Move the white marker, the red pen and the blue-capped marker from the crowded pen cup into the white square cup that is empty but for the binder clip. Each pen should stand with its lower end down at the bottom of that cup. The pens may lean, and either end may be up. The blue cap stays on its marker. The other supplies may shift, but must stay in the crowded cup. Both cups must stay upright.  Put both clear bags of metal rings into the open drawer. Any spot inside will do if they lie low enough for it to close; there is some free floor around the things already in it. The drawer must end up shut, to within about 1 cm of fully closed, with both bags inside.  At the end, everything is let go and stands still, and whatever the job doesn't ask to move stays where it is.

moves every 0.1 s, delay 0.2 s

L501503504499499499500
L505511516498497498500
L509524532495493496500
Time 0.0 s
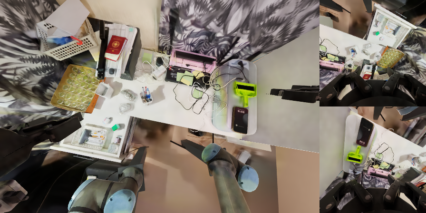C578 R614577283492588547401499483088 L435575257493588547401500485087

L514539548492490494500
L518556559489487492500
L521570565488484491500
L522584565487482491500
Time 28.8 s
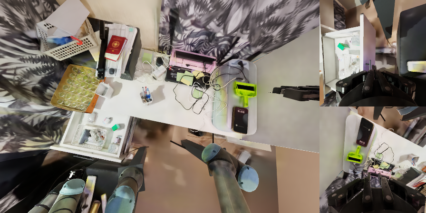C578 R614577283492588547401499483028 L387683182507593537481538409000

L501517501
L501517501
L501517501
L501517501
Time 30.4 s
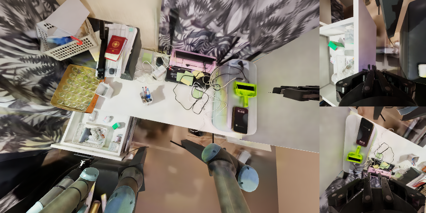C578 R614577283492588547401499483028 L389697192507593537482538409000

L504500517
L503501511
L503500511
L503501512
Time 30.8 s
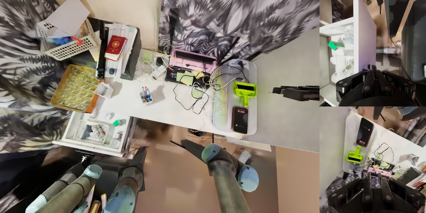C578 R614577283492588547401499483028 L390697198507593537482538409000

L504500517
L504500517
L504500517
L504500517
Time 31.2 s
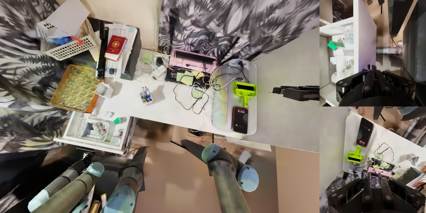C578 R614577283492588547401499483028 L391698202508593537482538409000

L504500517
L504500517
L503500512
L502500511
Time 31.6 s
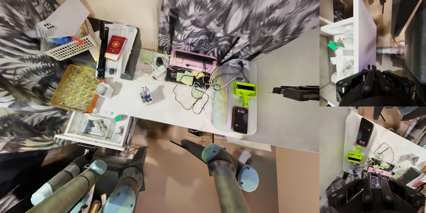C578 R614577283492588547401499483028 L392697208508593537482538409000

L502500512
L503500517
L503500518
L503500518
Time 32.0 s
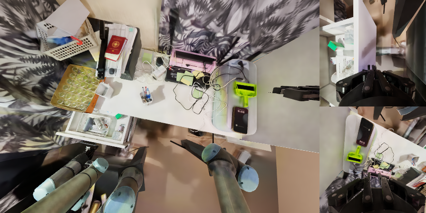C578 R614577283492588547401499483028 L393698212508593537482538409000

L503500518
L503500517
L503500517
L502500512
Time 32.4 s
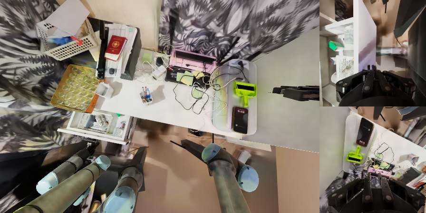C578 R614577283492588547401499483028 L394698218508593537482538409000

L502500513
L503500513
L504499518
L503499518
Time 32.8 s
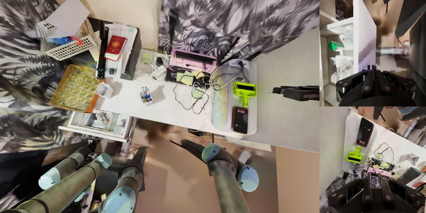C578 R614577283492588547401499483028 L395698222508593537482537409000

L503499518
L503500518
L503500518
L503500518
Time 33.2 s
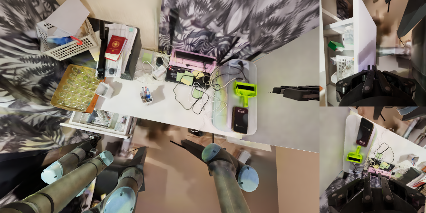C578 R614577283492588547401499483028 L396698228508593537482537409000

L502500512
L502500512
L502500513
L504499518
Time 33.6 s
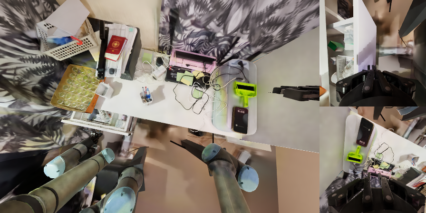C578 R614577283492588547401499483028 L397698233508593537482537409000

L504500518
L504500518
L503500518
L503500517
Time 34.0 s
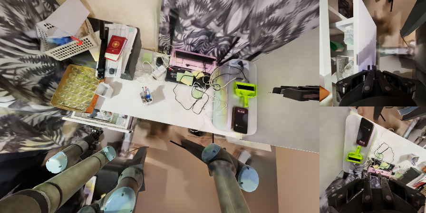C578 R614577283492588547401499483028 L399698239508593537482538409000

L503500517
L502500512
L503499513
L503500514
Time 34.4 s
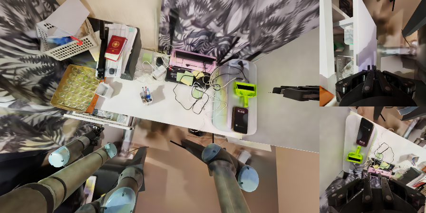C578 R614577283492588547401499483028 L400698245508593537482538409000

L504500518
L503500517
L504500517
L504500518
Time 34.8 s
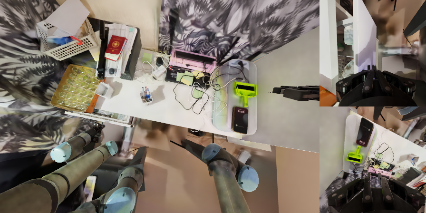C578 R614577283492588547401499483028 L401698250508593537482538409000

L504500518
L504500517
L503500512
L503500512
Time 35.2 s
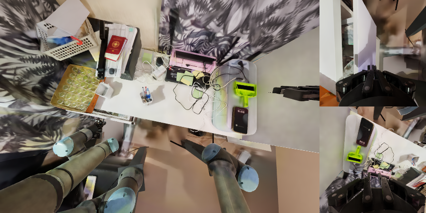C578 R614577283492588547401499483028 L402698256508593537482538409000

L503500513
L504500518
L504500518
L503500518
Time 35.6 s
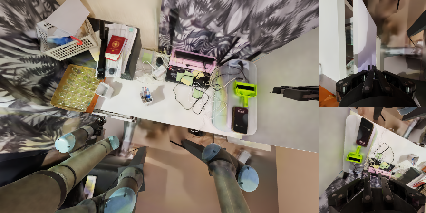C578 R614577283492588547401499483028 L403698260508593537482538409000

L503500517
L504500518
L504500518
L503500513
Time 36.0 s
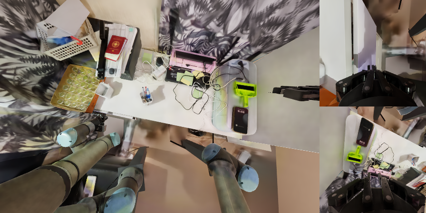C578 R614577283492588547401499483028 L404698265508593537482538409000

L501500506
hold
L499498495
L498497489
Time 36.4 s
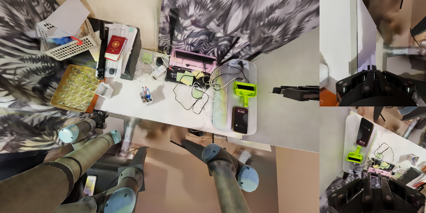C578 R614577283492588547401499483028 L405698269508593537482538409000

L497496484
L497496487
L497492490500501501540
L497489491500501501540
L498488490500500500540
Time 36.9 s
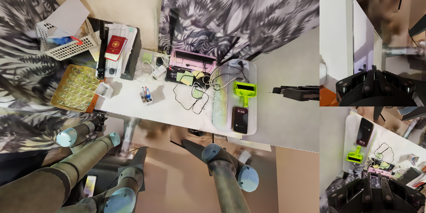C578 R614577283492588547401499483028 L404696264508593537481537409002

L498489490500499500540
L498490491500500500540
L498491492500500500540
L498493493500500500531
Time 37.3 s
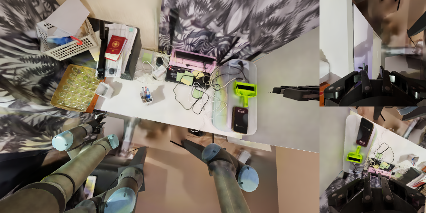C578 R614577283492588547401499483028 L403692261507593537481537409056

L499493494500500500518
L499494494500500500505
L498494495
L499495495
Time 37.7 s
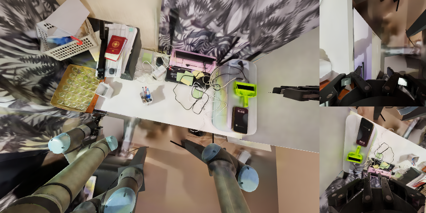C578 R614577283492588547401499483028 L403690259507593536481537409087

L499494496
L499495495
L499495496
L499496496
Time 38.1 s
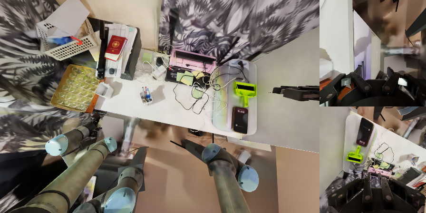C578 R614577283492588547401499483028 L402688257507593536481537409087

L500496497
L500497497
L500497497
L499498497
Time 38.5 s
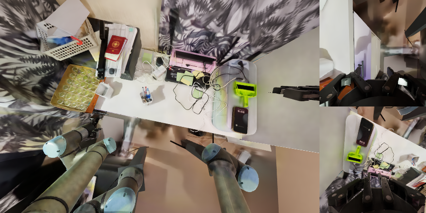C578 R614577283492588547401499483028 L402687256507593536481537409087

L499498497
L499498498
L500497498
L500497498
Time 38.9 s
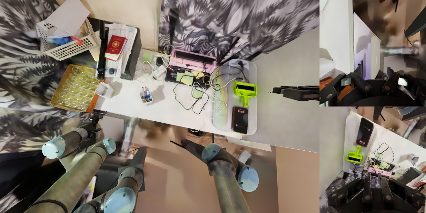C578 R614577283492588547401499483028 L402686255507593536481537409087

L500497498
L500498497
L499498497
L499498497
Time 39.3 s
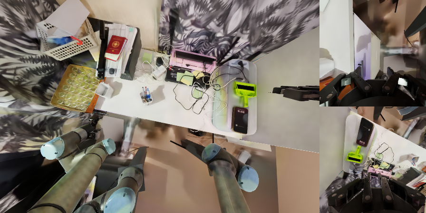C578 R614577283492588547401499483028 L402686255507593536481537409087

L499497498
L500498499
hold
hold
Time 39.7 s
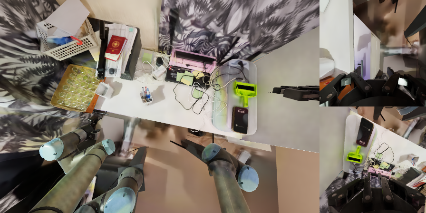C578 R614577283492588547401499483028 L402685254507593536481537409087

hold
R499499501
R497497506499497501500
R493495512498494502500
R488492520496490503500
R483491526495487503500
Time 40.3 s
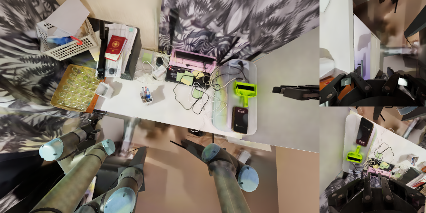C578 R614577284490588546402499482028 L402685254507593536481537409087

R478491534493484504500
R473493539492482504500
R466496545491480505500
R458500550491478505500
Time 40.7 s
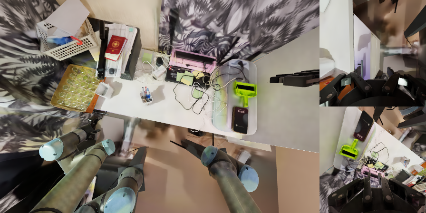C578 R606573296478591535407491464028 L402685254507593536481537409087

R450507554490476506500
R441514555490474506500
R432522554489474506500
R423530552488473505500
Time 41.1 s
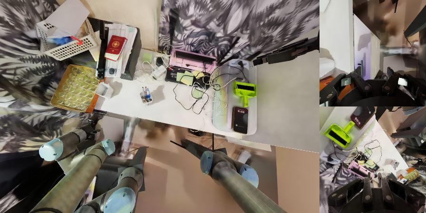C578 R592575312466592518420482443028 L402685254507593537481537409087

R414540547487473505500
R407548540487473505500
R401556530488474505500
R397562520488475504500
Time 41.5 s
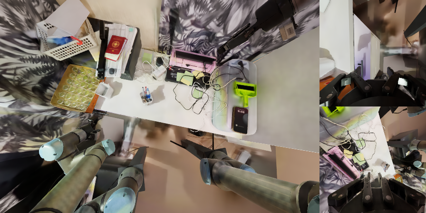C578 R559588332458590487448465422028 L402685254507593537481537409087

R396566509488475503500
R398569498488477503500
R403570488488478503500
R410570480489480502500
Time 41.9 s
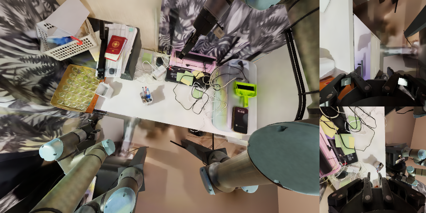C578 R522611336462584461475451417028 L402685254507593537481537409087

R418566474490482501500
R429561470491484501500
R440553469492487501500
R453544473494489501500
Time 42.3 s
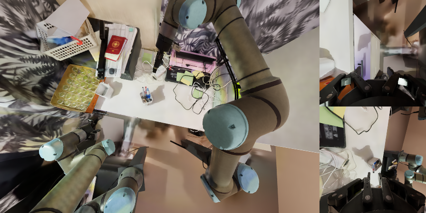C578 R495633329471578445493441420028 L402685254507593537481537409087

R466533478496492501500
R480520486497495500500
R491509493
R497503498
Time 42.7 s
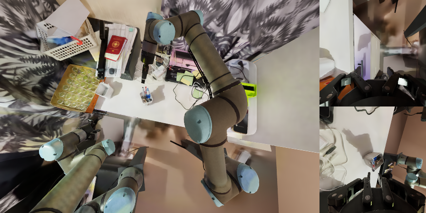C578 R479647319478574436504435424028 L402685254507593537481537409087

hold
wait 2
R500505495501501500500
R501509491
R502511488502502501500
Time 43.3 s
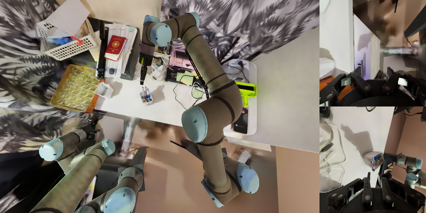C578 R478649318479573435505434425028 L402685254507593537481537409087

R501506492
R501507492
R500508492
R500511489
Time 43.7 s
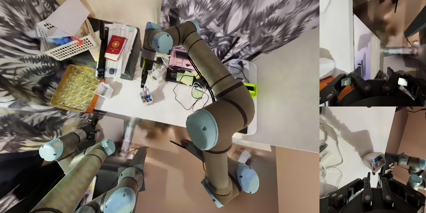C578 R479653315477574437504436424028 L402685254507593537481537409087

R499510489
R500506494
R500502497
hold
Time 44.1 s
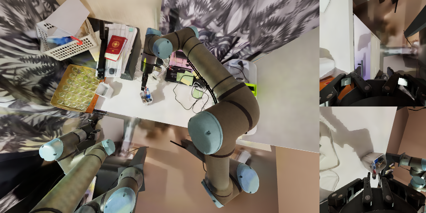C578 R479658311477574437504436424028 L402685254507593537481537409087

R500498500500500500472
R499498501500500500472
R499498501500500500473
R499500500501500500488
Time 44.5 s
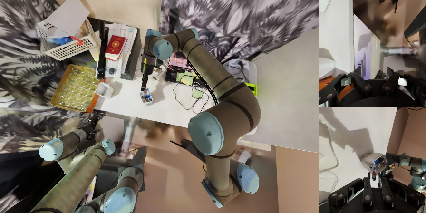C578 R479657311477574437504436424012 L402685254507593537481537409087

R500500499500500500489
R500500499500500500489
hold
hold
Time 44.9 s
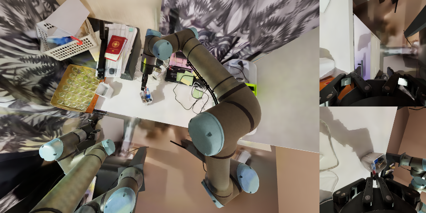C578 R479657311477574437504436423011 L402685254507593537481537409087

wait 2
R500495502502500500490
R500489503505500500490
R501484504507500500490
R500486503506500500490
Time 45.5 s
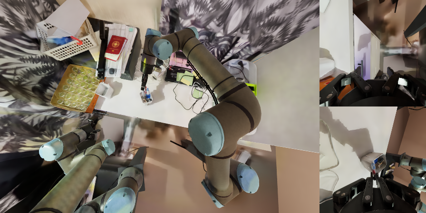C578 R479656311477575438504437423011 L402685254507593537481537409087

R500487504504500500490
R500487506503500500490
R500483507504500501490
R500482508504500501490
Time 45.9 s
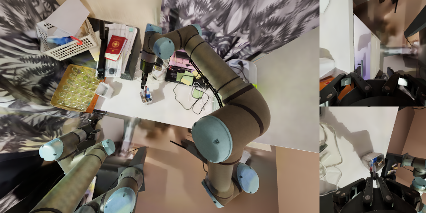C578 R479652313477579443504442418011 L402685254507593537481537409087

R500482509504500500490
R500483509504500500490
R500488506503500500490
R500489502503500500490
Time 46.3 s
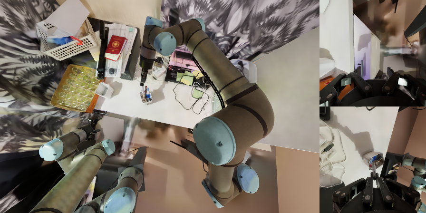C578 R479646316476581446504446416011 L402685254507593537481537409087

R501486501503500500490
R500481501504500500490
R500481500504499500490
R500485500504499500490
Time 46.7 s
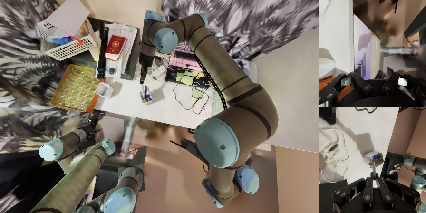C578 R479642317476583449504449414011 L402685254507593537481537409087

R500484501504500500490
R500484501504500500490
R500481500504500500490
R500481500504500501490
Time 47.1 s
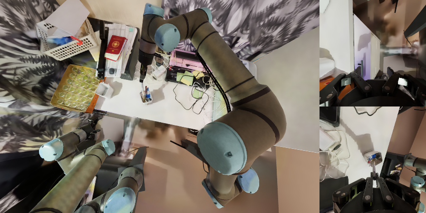C578 R479637317476585453504453412011 L402685254507593537481537409087

R500484501503500501490
R500491500
R500496500
hold
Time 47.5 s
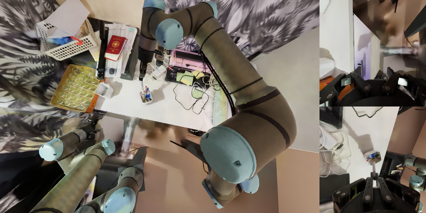C578 R479632317476587456504456410011 L402685254507593537481537409087

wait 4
R494497497504496501490
R479492489512485505490
R461484478522473509490
R451478470528465512490
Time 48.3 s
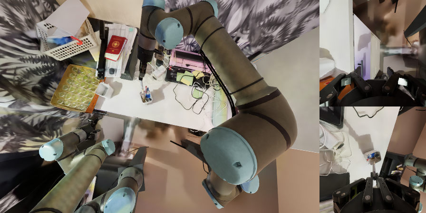C578 R477631317476588458508459409011 L402685254507593537481537409087

R453476470527466511490
R467482477519475508490
R484491489509488503490
R496498497502497501490
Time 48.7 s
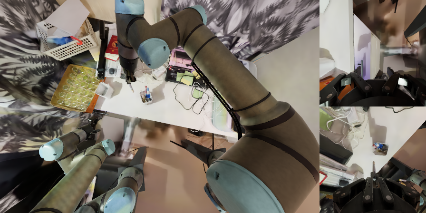C578 R460623306476595480551494414011 L402685254507593537481537409087

hold
hold
hold
hold
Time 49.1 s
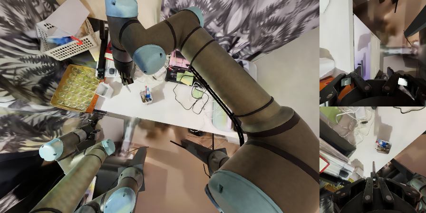C578 R459622305476595481553497415011 L402685254507593537481537409087

R487504501503496501490
R455511500512486504490
R415517496522474508490
R389520486528467511490
R391518479527468510490
R421513479520477507490
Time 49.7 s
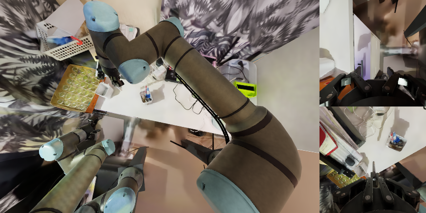C578 R435627304471595495572519434011 L402685254507593537481537409087

R462506488510489503490
R490501496503497501490
R500500500
hold
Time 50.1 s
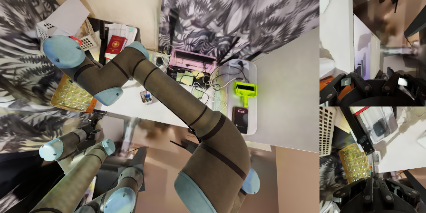C578 R415630298465593505582533454011 L402685254507593537481537409087

hold
hold
hold
R500505501
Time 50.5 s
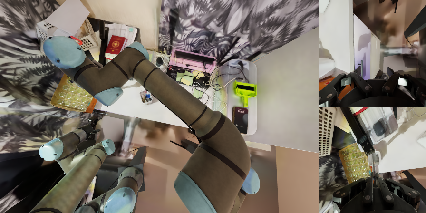C578 R415630298465593505582533454011 L402685254507593537481537409087

R499511501
R499516502
R499519502500500501490
R500520502
R500520502
